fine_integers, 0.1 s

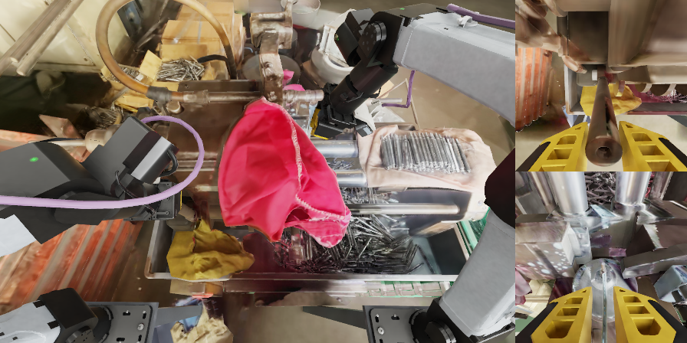R 390 -124 114, 1 38 -92, -100 1 0, 17. L 216 190 106, 35 2 -94, 3 -100 -1, 25. Camera 48 1 539, 48 1 -88, 1 -100 -1
38960,-12386,11357,-19918,20177,3930,1652,21608,19043,10636,-30801,-396,-5506,2494

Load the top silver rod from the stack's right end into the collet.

39121,-14564,12126,-20172,20230,2801,1637,22471,18907,10736,-30897,-97,-5286,0
